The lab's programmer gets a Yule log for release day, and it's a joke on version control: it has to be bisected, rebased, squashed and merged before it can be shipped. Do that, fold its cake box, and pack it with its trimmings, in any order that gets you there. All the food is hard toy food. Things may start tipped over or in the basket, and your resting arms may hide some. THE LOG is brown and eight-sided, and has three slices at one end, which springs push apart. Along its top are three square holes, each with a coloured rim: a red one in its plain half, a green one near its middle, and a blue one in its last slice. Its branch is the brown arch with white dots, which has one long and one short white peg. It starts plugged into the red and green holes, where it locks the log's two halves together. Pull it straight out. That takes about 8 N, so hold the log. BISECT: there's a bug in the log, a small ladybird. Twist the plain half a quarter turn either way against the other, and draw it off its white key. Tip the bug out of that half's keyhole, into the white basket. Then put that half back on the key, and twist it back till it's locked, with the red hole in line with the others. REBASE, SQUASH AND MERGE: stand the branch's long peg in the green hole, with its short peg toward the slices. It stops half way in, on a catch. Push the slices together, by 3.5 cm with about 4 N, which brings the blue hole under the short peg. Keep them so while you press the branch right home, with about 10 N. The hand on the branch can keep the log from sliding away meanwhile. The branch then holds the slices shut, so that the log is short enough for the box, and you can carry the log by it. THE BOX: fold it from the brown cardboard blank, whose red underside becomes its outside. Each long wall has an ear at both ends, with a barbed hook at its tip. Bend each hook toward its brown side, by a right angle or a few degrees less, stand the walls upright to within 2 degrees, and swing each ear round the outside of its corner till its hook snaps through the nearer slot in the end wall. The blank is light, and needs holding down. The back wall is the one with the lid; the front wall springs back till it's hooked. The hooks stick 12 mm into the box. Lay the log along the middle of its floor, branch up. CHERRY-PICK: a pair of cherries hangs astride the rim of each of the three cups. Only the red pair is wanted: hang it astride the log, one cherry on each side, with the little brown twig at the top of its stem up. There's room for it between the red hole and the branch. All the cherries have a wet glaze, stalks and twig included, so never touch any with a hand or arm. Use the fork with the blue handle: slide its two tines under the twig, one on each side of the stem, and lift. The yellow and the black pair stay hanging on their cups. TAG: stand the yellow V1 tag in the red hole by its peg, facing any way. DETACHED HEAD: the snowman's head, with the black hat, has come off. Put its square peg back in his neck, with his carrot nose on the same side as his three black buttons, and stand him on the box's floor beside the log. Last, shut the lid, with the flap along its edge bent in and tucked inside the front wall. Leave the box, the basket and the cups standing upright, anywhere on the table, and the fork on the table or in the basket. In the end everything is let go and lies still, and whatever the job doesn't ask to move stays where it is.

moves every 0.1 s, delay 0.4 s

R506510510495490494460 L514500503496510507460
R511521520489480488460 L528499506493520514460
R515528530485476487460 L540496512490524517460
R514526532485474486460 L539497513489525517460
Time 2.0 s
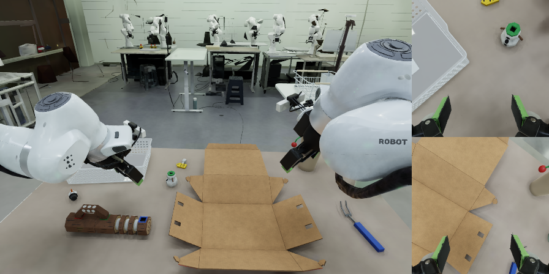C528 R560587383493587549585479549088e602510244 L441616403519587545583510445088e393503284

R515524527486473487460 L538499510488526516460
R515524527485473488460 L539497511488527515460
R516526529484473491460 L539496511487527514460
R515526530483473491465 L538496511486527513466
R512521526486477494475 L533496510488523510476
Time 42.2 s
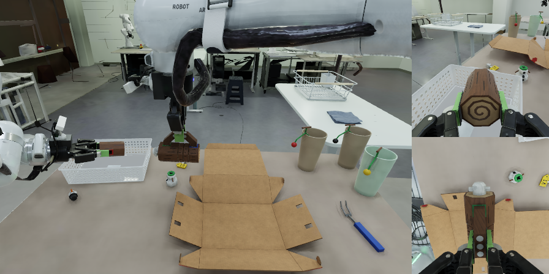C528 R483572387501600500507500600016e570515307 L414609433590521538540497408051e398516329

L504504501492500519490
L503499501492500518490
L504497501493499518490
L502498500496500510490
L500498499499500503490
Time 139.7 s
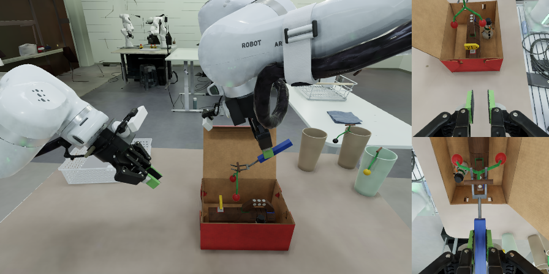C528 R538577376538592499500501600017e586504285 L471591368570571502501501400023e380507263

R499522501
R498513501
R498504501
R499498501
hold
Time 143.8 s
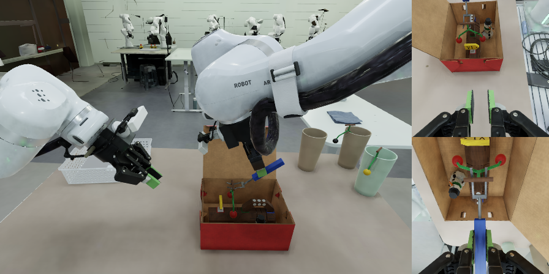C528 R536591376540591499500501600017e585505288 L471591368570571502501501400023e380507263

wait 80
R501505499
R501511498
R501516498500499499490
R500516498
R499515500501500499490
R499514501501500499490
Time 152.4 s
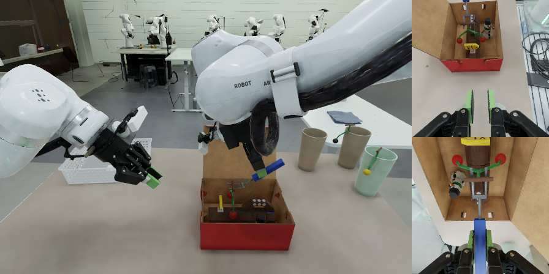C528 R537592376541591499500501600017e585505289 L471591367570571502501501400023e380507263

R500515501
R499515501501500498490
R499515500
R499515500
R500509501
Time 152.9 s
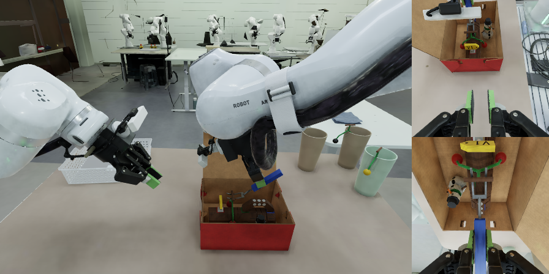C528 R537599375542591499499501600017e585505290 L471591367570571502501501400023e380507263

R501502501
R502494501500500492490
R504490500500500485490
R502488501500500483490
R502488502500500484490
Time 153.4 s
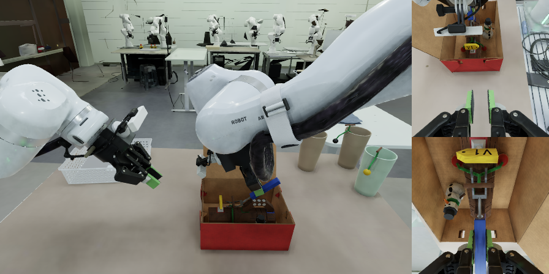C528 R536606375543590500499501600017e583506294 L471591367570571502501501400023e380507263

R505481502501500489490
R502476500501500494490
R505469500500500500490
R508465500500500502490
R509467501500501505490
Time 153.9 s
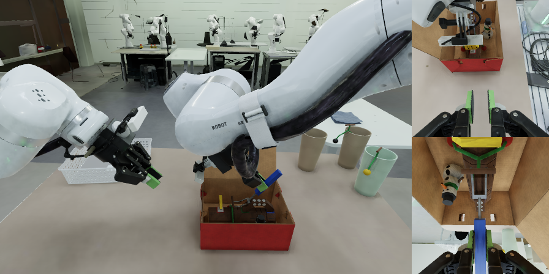C528 R538600375564577500499501600017e579509301 L471591367570571502501501400023e380507263

R512468501501501506490
R522466504502502513490
R532463507504503519490
R541477508505504522490
R539495507504504522490
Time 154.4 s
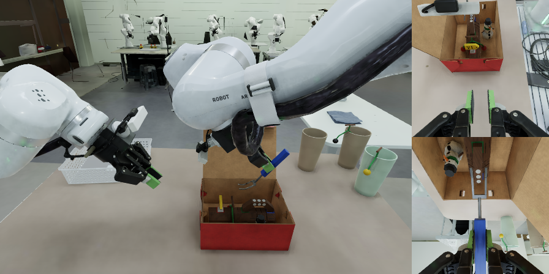C528 R541584376563578500500500600017e582507295 L471591367570571502501501400023e380507263

R536521509503505522490
R538527511504505523490
R537537508504505522490
R536542507503505522490
R533551507502504520490
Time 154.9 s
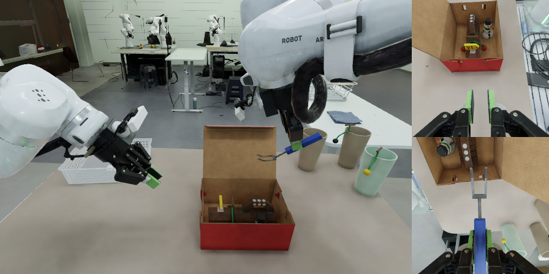C528 R558573380532595502509495599017e592504274 L471591367570571502501501400023e380507263

R529556509502504518490
R523561507501504515490
R522563507501503515490
R519555507501502512490
R514546505502502509490
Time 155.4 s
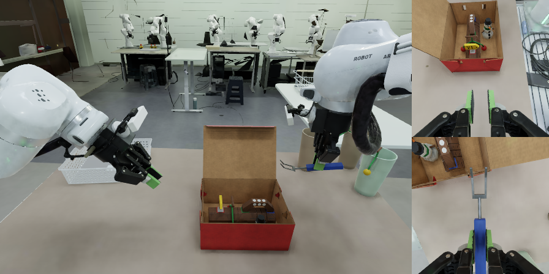C528 R577594385495600505520497598017e598504266 L471591367570571502501501400023e380507263

R504533503501501504490
R501530501
R500525501
R499521501
R500513501
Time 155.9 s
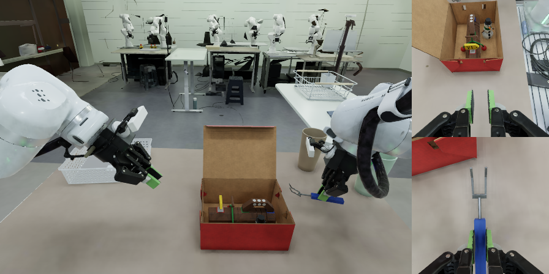C528 R587622387475597506526501597017e601503278 L471591367570571502501501400023e380507263

R500508500
R500503500
hold
hold
hold
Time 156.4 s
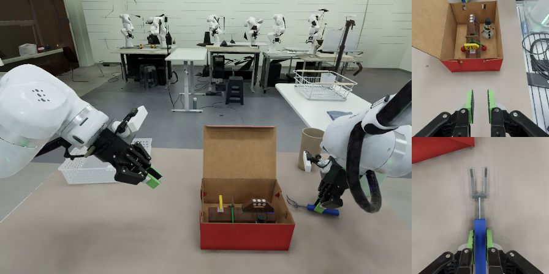C528 R587633388474596506526501597017e600504285 L471591367570571502501501400023e380507263

hold
hold
hold
hold
R500500500500500501518 L520511491
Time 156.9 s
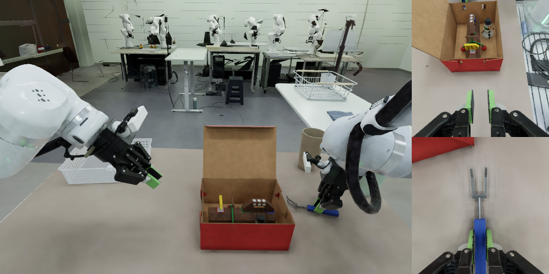C528 R587633387474596506526501597017e600504286 L471591367570571502501501400023e380507263

R500500500500500501518 L541522481499501499500
R500500500500500500518 L560534474
R500500500500500499509 L561535476
R499485500499501499466 L550527481
R498470501499502500466 L539520486
R492449504498506500469 L517509495
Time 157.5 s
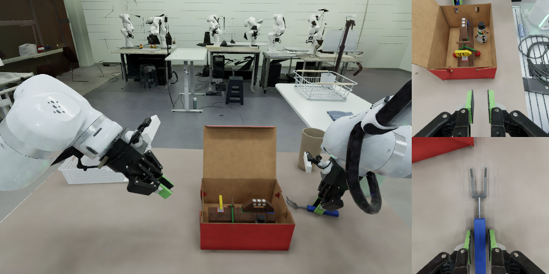C528 R587633388473596507526500597029e600504285 L482596362570571500500500400023e382506266

R488442507497509499479 L505503499
R484437509495510498489 L498499502
R484435510495511499500
R486434511495512499500
R484435510495513498500
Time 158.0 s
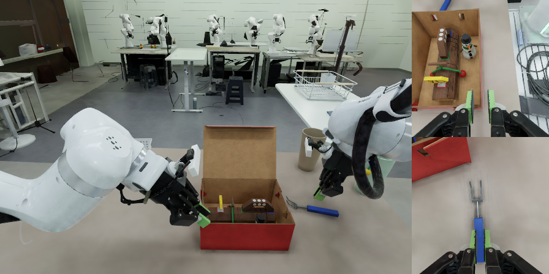C528 R584619389473596507532501595006e600503278 L501607354571571500500500400023e391503278

R480437512494515498500
R478438515494516498500
R474442520493519498500
R469445523493523498500
R463449526492526497500
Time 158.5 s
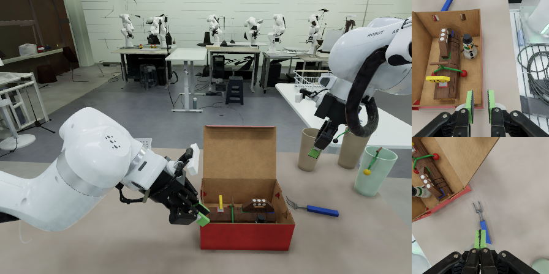C528 R574585395476597506552508585000e599503274 L501607354571571500500500400023e390503278

R460452527491528497500
R459472528491529497500
R459491529492529497500
R463521526494527496500
R466537524495525496500
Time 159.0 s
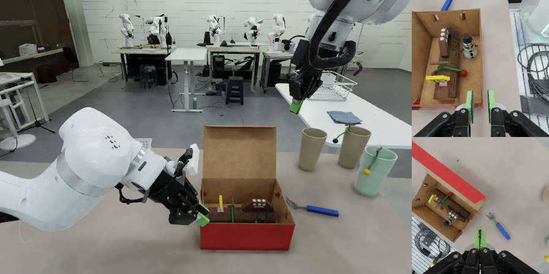C528 R557556406479598504582515555000e595504287 L501607354571571500500500400023e390503278

R476538518496518497500
R483529514497513499500
R494510506499507499500
hold
R502497499
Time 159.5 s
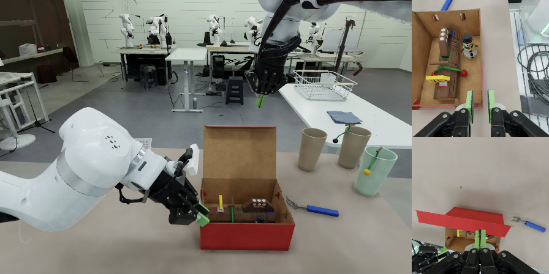C528 R537562418485599500599515509000e589510308 L501607354571571500500500400023e390503278

R503499500
R503501500
hold
hold
hold
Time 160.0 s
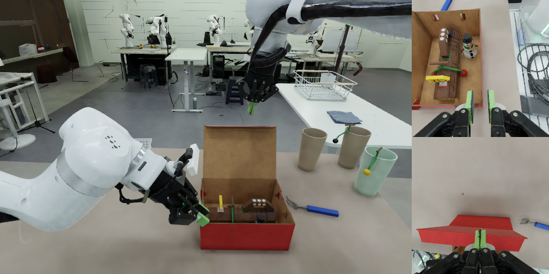C528 R533566421486599500599514500000e587512311 L501607354571571500500500400023e390503278

hold
R499512498 L507507499499501500500
R498524497 L513514498
R498532497 L516515500
R498529496500501501500 L514511501
R499514497 L510506500
R500503499 L508507500
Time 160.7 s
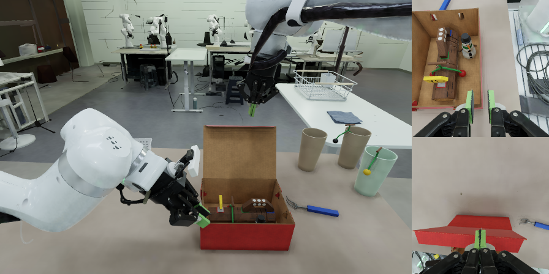C528 R534569421486599499599514500000e587512311 L502609353570571499499500400023e392503279

R500496500 L505504501500500499478
L503501501500500499478
L501499501500500500481
L501499500500500500491
hold
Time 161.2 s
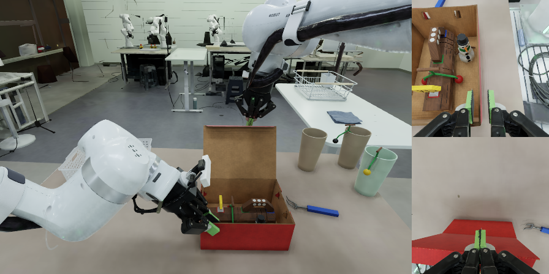C528 R533579420486599500599514499000e587511310 L507614353571571499499499400021e398503285

hold
hold
hold
hold
hold
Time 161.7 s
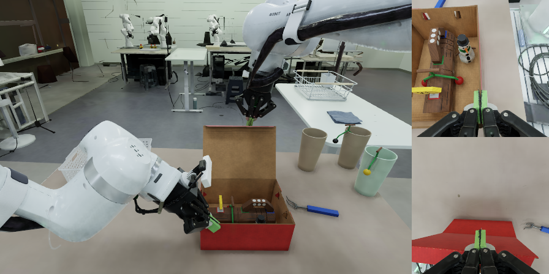C528 R533578419486599499599514499000e587511309 L508614353571571499499499400004e398503286

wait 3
R500497488
R500493477
R500491469
R500493470
R499497471
R499498471
R499499470
R499501470
R499504470
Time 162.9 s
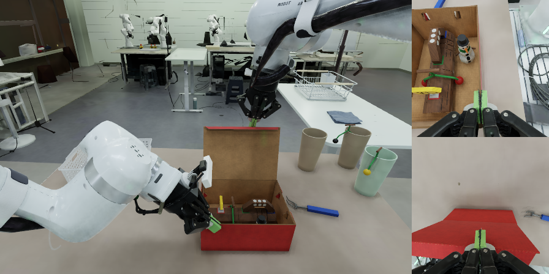C528 R533575408486599499599514499000e589507299 L508614353571571498498499400004e398503286

R499505470
R499507471
R499510471
R499513472 L500500499503500500497
R499515472 L500500497505500500497
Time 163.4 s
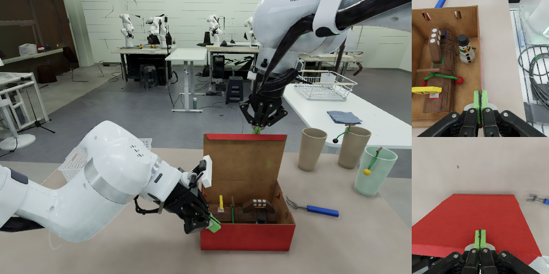C528 R533574393486599499599514499000e592504285 L508614353571571499499499400004e398503286

R499517474 L500500495506500500497
R499518475 L499500493505500500497
R500518480 L498501496503500500514
R500518483 L498501498501500500513
R500516488 L499501499500500500512
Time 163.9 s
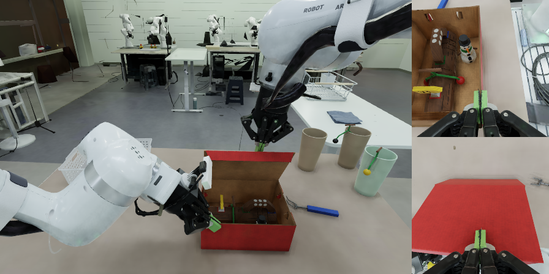C528 R533579379486599499599514499000e595503273 L508614353571570502499504400004e398503285

R499514490 L499502497
R499514491 L490493496501501501483
R500515491 L482484495502501502483
R500516491 L490484487514501505486
R500515492 L505492480525501509500
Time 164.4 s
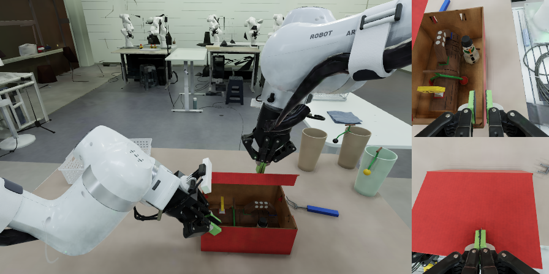C528 R533587370485599499599515499000e597504266 L508613353571570505499507400017e397503283

R500517493 L516504478524500509500
R500520493 L512508486518500507500
R500522493 L503516500508500503500
R500522494 L502522498
R500518495 L500515499
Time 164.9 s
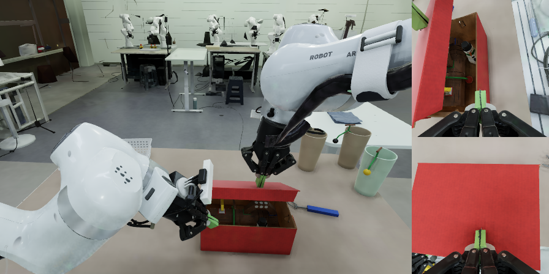C528 R532593366485599499599515499000e597504264 L507607347566572521496531405000e392503277

R500515497 L500505501
R500513498 L499502497
R500513499 L498503497
R500514499 L497502498
R500513499 L498502499
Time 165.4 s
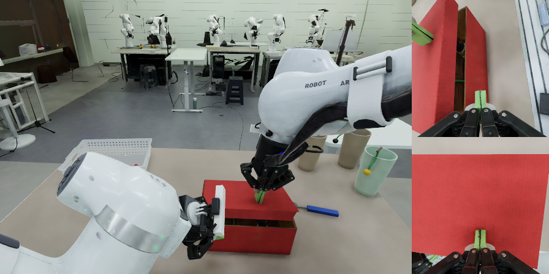C528 R532602363485599499599515499000e597504263 L509612346564571529496541409000e402503280

R500509500 L498502498
R500505500 L498502498
R500503501 L498502498
R500503501 L498502498
R500503501 L498502498
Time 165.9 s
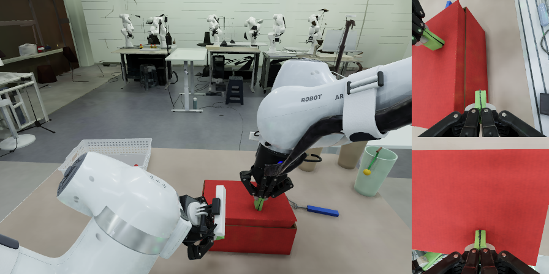C528 R532607363485599499599515499000e597504264 L509612346564572529496541409000e402503280

R500503501 L498502498
R500503501 L499501498
R500502500
hold
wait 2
R501502500 L499501502501503501500
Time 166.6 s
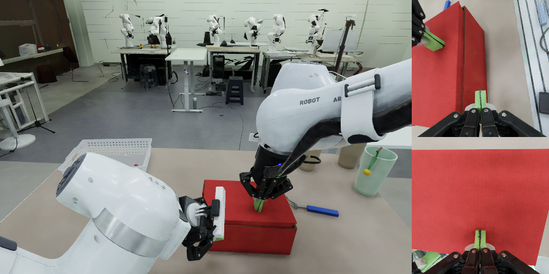C528 R532607363485599499599515499000e596504264 L509613346563572529495541409000e402503280

R501504500 L498502505502505501500
R501505500 L498502504500503500500
R501505500
R501505500
R501506500
R501506500
R501506500
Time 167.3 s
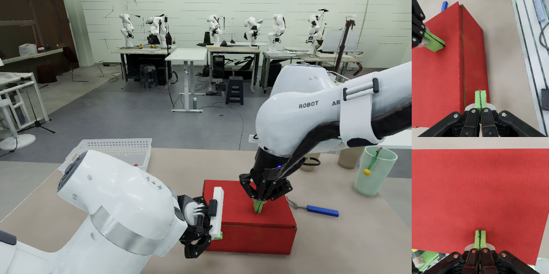C528 R532609363486599500599514499000e596504265 L508613347564572527491542410000e401503280

R501504500 L500500504
R501504500 L500500507
R501504500 L501500510
R501504500 L502501509
R501504500 L502501506
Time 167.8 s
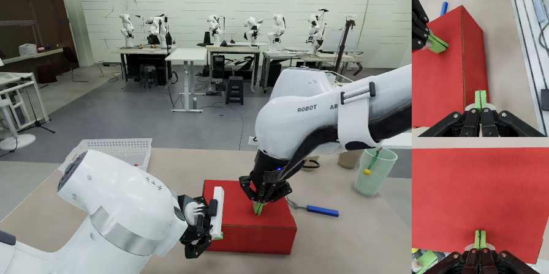C528 R532610363486599500599514499000e596504265 L508613347564572527491542410000e401503280

R501504500 L501501503
R501494499 L499499494500500500540
R501483499 L498498485500500500540
R511471497500501500540 L487486488501500500540
R511478498500501500540 L486484496501500500540
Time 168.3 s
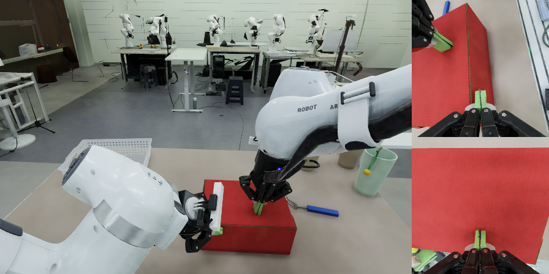C528 R532610363486599500599514499000e596504265 L509613350564572527491542410000e401503280

R519480496500501499540 L478477503499500500540
R528472494500501499540 L470469505499500500540
R544455491500502500540 L459452508500500500540e443524433
R541456488500502500540 L457456505499501501537e453529429
R530470491499502500540 L466468505499500502527
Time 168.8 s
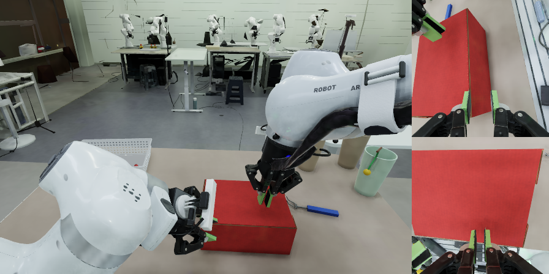C528 R536602362485599500599515498017e598505259 L504608347564571528491543410037e392504273

R513488498499501500539 L490487504499500501518
R506494500500500500529 L499498503500500500508
R500499499500500499520 L502502500
R500499499500500500511
hold
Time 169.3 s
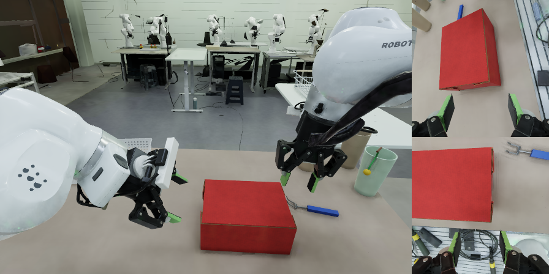C528 R552586358486599501599514495063e602509247 L488589350564572527491543410084e373514250

hold
hold
R499498500
hold
hold
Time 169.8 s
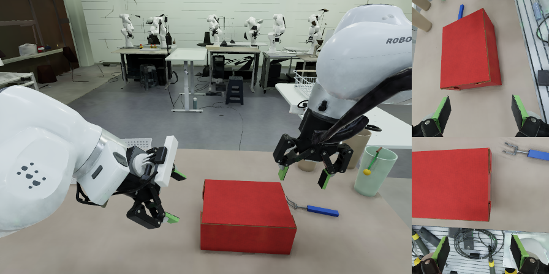C528 R553585358486599500599514495088e602509246 L488589350564572527491543410088e373514250

hold
hold
hold
hold
hold
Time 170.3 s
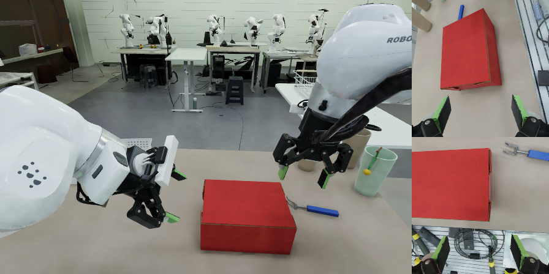C528 R553585359486599501599514495088e602509246 L488589350564571527491543410088e373514250

hold
hold
hold
hold
hold
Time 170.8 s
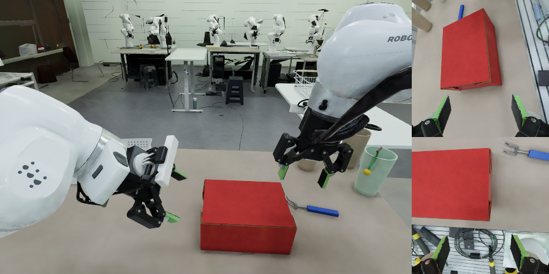C528 R553585358485599500599515495088e603509246 L488589350564571527491543410088e373514250

hold
hold
hold
hold
hold
